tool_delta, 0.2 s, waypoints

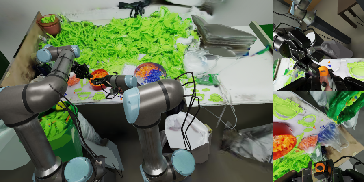R -301 831 620, -85 39 34, -51 -55 -66, 37. L -330 829 644, 78 54 -30, -60 78 -16, 20. Camera 1037, -2 84 54, 100 2 0

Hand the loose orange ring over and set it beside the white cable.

R498499505500500500499 L500500500500500500480
